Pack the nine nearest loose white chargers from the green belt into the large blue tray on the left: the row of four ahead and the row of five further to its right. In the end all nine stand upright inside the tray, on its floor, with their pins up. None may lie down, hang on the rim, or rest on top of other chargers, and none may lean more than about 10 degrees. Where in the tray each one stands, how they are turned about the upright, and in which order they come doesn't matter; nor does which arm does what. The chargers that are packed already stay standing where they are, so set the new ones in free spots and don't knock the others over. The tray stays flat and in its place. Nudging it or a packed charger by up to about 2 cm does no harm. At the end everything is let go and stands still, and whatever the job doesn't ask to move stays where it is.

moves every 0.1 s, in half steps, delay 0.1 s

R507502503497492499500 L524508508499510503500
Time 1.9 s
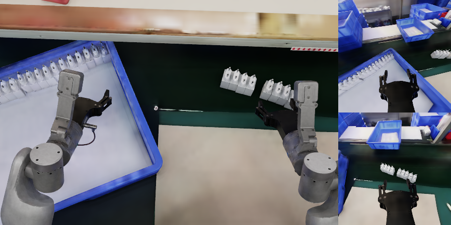C572 R565741332492560580600502508071e584729207 L455734339516555582598501480071e422729217

R515506504497486499500 L548514514496520505500
R528506510498484497500 L560518517496526508500
R528508510496482498500 L561516519498526508500
R528506510495482496500e584452513 L562518521498526508500
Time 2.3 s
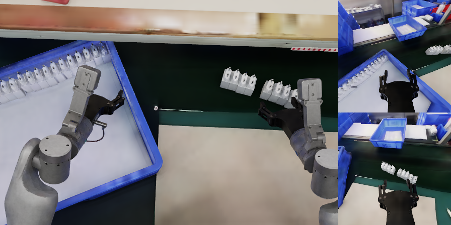C572 R567742333484562577598503519071e592726208 L464737341526557578594504466071e418728223

R531506510497482495500e584446513 L564518520497526509500e466474561
R533508509498482494500 L561516519498526508500e467470566
R530510509497482495500 L558516521499526510500
R527508508495480496500 L561518519499526510500
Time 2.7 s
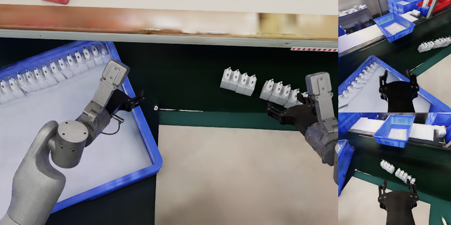C572 R572743335474564573595502532071e606717211 L477741345537560571586508449071e413723234

R528506510495480496500 L562516521499526510500
R529506512497482495500 L561518519499526510500
R528506510497482495500 L559518523501526509500
R527506511497482495500e537452523 L561518522501526509500
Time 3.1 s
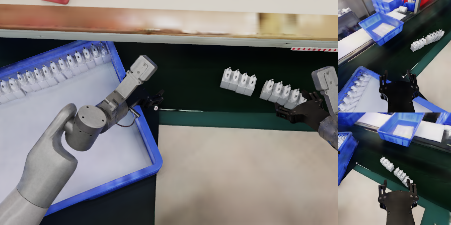C572 R576745336465566566589502545071e615708214 L490745348546563563574512434071e413719246

R529506512497482495500 L562516521501526509500
R529506512498482497500 L564512520501526509500
R529504512498482497500 L564510520501526509500
R527504511497482495500 L565506521503526508500
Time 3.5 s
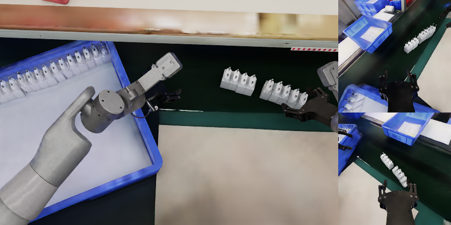C572 R580747338458569559582502557071e620700219 L503749352553566554560516422071e416714257

R528504513498482494500 L566506523503526508500
R526502514499482496500 L565504521503526508500
R526502514498482497500 L567502520503526508500
R526502514498482497500 L565500521504526509500
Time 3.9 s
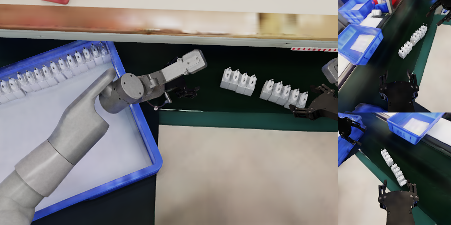C572 R585749339452571551573501568071e622696225 L516750356559568544543520412071e424709268

R524500515501482497500 L565498521504524509500
R515498512501490497500 L539498515503514505500
R512500511499492498500 L534498511502512503500
R510502508499488498500 L534504511502514506500
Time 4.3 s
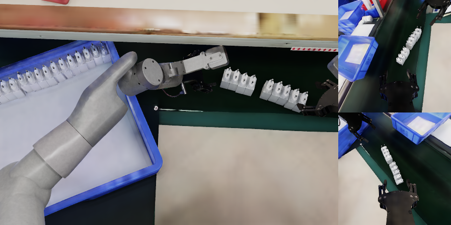C572 R589750340448573545566500575071e621695231 L527750359562569537529524407071e432703277

R513502508499488498500 L539496512503516505500
R507498507500494500500 L526498509502510503500
R504498507500496500500 L519500507502508503500
R505502504500494500500 L519502507501508502500
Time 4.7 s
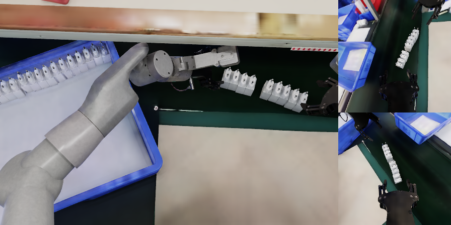C572 R591750341446574541561501579071e620695234 L533750360563571533520526406071e438700280

R505502504 L518500505501506502500
R505500504502496499500 L515500504501506502500
Re504486509 L515500504501506502500
R502502503499496498500e505484511 L513500505502506503500
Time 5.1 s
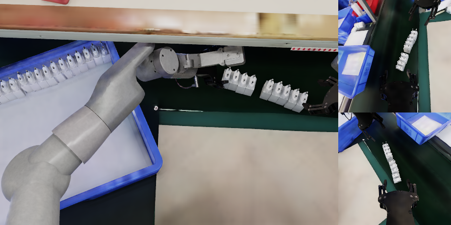C572 R592751342445574539558500581071e620694236 L536751361564571530516526405071e442698282

R509500503 L515500504502506503500
R505496504 L509500503
L504500502
hold
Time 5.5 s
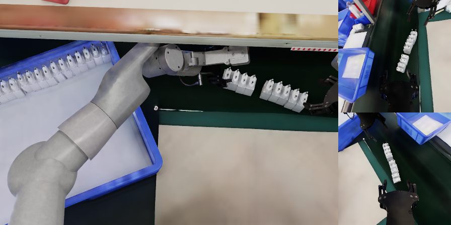C572 R592751342445574538557500582071e621692237 L539751362564571529513528405071e445696283

hold
hold
R499524503 L506522501503500501500
R498548504 L509546503507500500500
R493564504 L512564499508500502500
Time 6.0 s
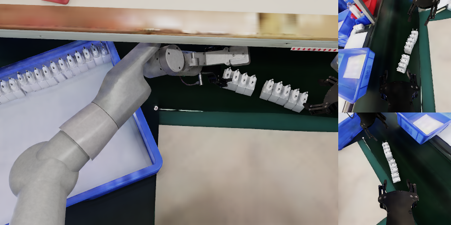C572 R593753343445574539557500582071e620693238 L539753363564571531512530405071e447697283

R492568503 L512570499507500503500
R492570503 L511570498
R492570503 L508570497500498500500
R492558503 L503558498
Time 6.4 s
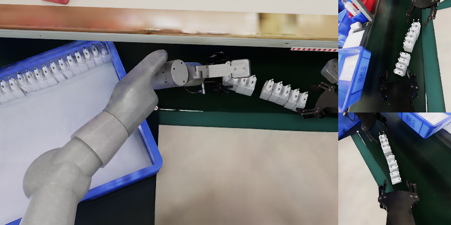C572 R592766344445574539557499582071e616698241 L541766363563570534512534407071e452700281

R494546502 L503548498
R497524502500500500460 L502526499500500500460
R497508502500500500460 L501512497500500500460
R499500503500500500460 L500504500501500502460
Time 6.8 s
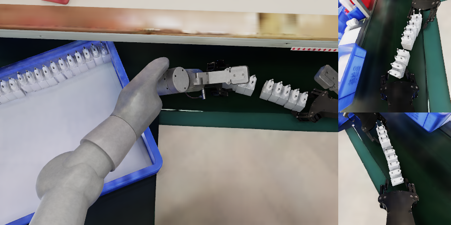C572 R591774344445574538557500582051e613701243 L542773363563570534513534407054e457701279

R498500501500502500470 L497504499501500502464
R500500500500502500472 L497504499500500500464
R499502498500500500472 L497504499500498500464
R500502500500500500472 L497504499
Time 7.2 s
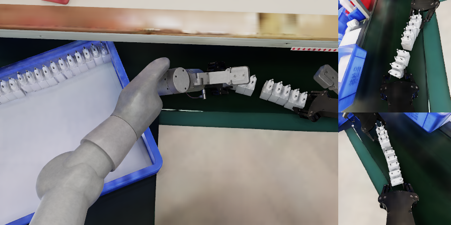C572 R591774344445574538557500582039e613700243 L543773363563569534512535407047e457701279

R505482497 L492486498
R510464493 L486468497
R514448493 L483452500500500500466
R515446490 L486442500500502500466
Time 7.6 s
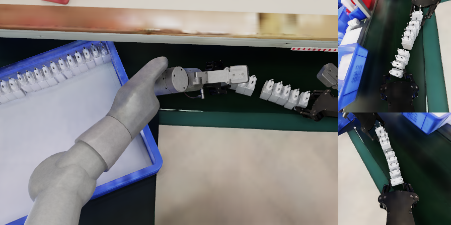C572 R592769343445575538558500582039e615699241 L541769363562570534513534407045e453702280

R508466494e519476489 L491460501502502499466
R503488498e511484498 L498480504
L501496502e496492505
R499496503
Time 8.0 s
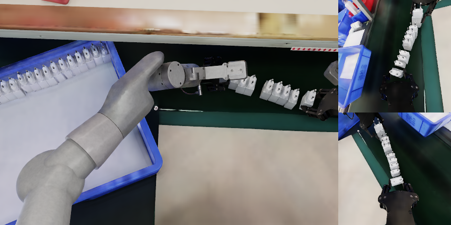C572 R593764342445575538558501582039e618696239 L539764362563570534512534407045e448701280

L496496505
L498496504
hold
hold
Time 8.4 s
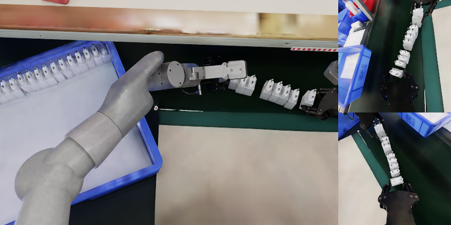C572 R593764342445575538558500582039e618695239 L539763363563570534512535407045e448700281

hold
hold
hold
hold
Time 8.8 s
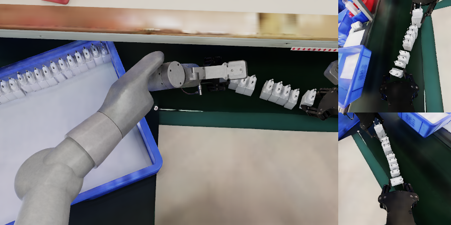C572 R593764342445574538558500582039e619695239 L539763362563570534512535407045e447700281

hold
R499480484 L479490497499494498490
R497460466 L458480492497486499490
R483456461 L443478488497484499490
R467462462 L446474484497484499490
R448472473 L442474486497482499490
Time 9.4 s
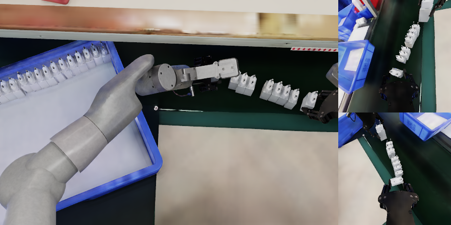C572 R590756337445574539558500582039e622692233 L531759361560570539521533408045e438702279

R438482484499496498490 L444474485499484498490
R428486490 L442476486499484498490
R427486496 L441476487497482499490
R425486495 L442474486497482499490
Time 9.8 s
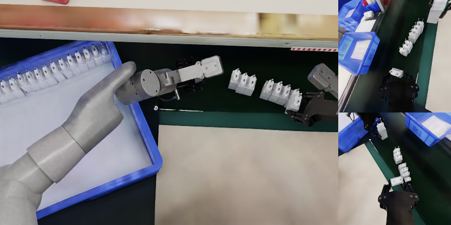C572 R578752335446575538557500582039e624691231 L519754359555570545532532411045e426704274

R425486495499496503490 L442474486499484498490
R423488496 L441478484499484498490
R425488500 L439480485497482499490
R421490498 L439480485496482498490
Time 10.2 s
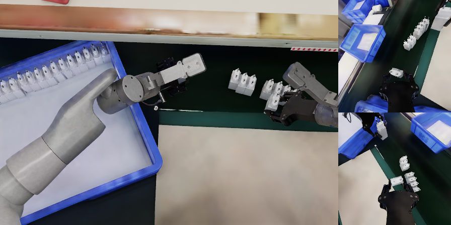C572 R563749334445575537556500583039e622693232 L507748356549571551543531415045e417705268

R423490496500496500490 L439480485499482498490
R423490496 L437486485499482498490
R423490501 L438488484496482498490
R422492499503496501490 L435492486497480499490
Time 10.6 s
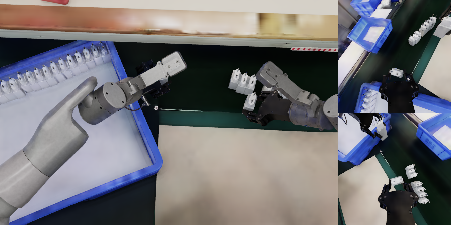C572 R549748334444575536555500584039e618697236 L495744353543571556554529421045e411707262

R421492498 L435494486499480498490
R421492498 L436498483497482499490
R421492498 L436500483497482499490
R421492498498496501490 L436500483498480497490
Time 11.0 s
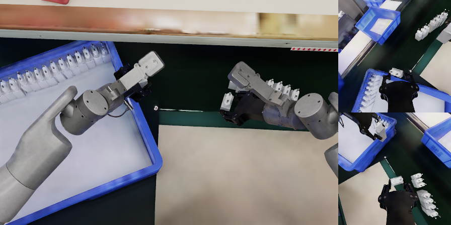C572 R534746333444575536554499584039e613703241 L482743351536571560564528429045e405708254

R421492498 L434504481496480498490
R422490499 L433504483497482499490e473496463
R421492498501496502490 L434502484499482498490e471492464
R421492498 L432502485499480498490
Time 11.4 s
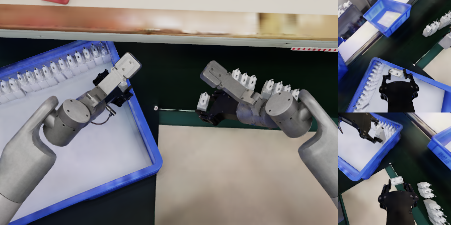C572 R520745333444575535553500585039e605707247 L469743348529571564574526438045e401709246

R422492499 L434504484497480499490
R421494498 L436504483497480499490
R421494498500498500490 L436504483499482498490e477490462
R423494496e455506533 L434504481498482497490e473484463
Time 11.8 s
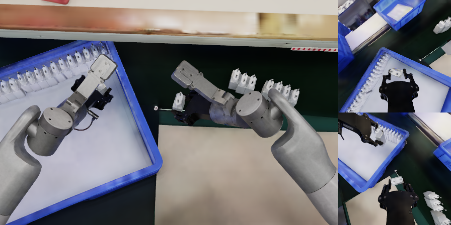C572 R505744332443575534552500586039e596711253 L457743345521572567582525448045e397709239

R421494498501496502490e455502533 L429504485497480499490
R424496498 L432502485499480498490
R424496498 L436504483499480498490
R423496496 L433504483499480498490e476478468
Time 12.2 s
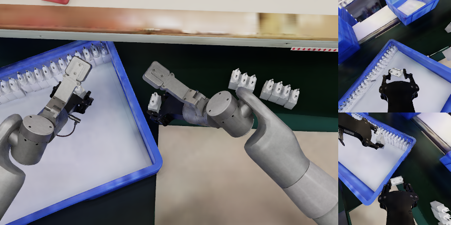C572 R490744332442574534550499586039e586713258 L443743342512572569589523460045e393707232

R423498496500496500490 L434504481497482499490e473470470
R423498496e447494529 L429502485498482501490
R424498498 L434502484499482498490
R422496499 L433504483499480498490
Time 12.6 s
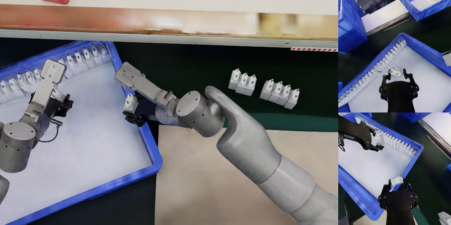C572 R475743332442574533549499587039e575714263 L430743339504572569593522472045e390704225

R420498496500496500490 L433504483499480498490e479470473
R422502495e445486522 L437512482499480498490e476464475
R424504498 L431518484498482501490
R430516499 L442534486497484499490
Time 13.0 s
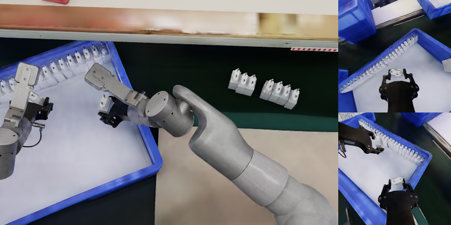C572 R460744331442574532548499588039e563712266 L417744336496572569597520485045e387700220

R430526496500498500490 L446544488499484498490
R445546496e465486512 L462556490499488498490
R456556499e475486512 L472564490497492499490e502504489
R478568503 L486570493
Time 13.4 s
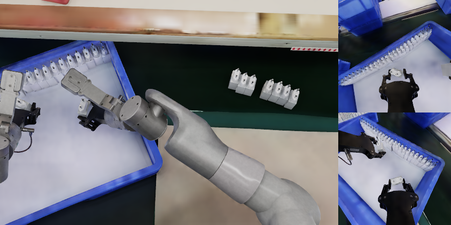C572 R448750331441574532547500588039e554711268 L408752335490572569598520494045e387700216

R483570500499498498490 L492572496
R493572497 L498564497
R498568497 L501556497
R499552496 L500542500
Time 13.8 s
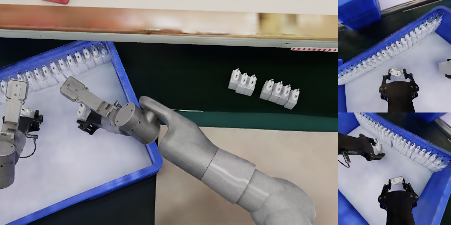C572 R445763332441574532547499588039e552710268 L407764334489573568598520494045e388702216

R498538494 L502532499
R498520497498500501514e501496504 L500516500500498500514
R499510496498500501514e503494505 L501510497499498498514
R503502505502500499512 L499510496499500498513
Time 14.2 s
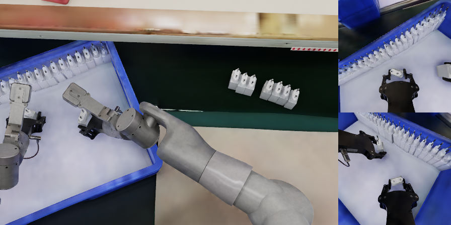C572 R444770331441574531547500588044e551711267 L407769335489572568598520495050e389704216

L501506497
L498504497
L496502498
L496502498
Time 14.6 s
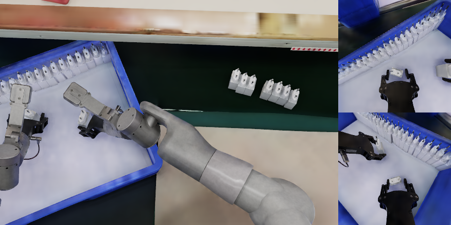C572 R445770331441574532547500588052e551711268 L407769334490573568598519495058e389704216

R502478496 L498480497
R505454497 L501456494
R509426499 L501428494501500497500
R513412498 L503414491501500494500
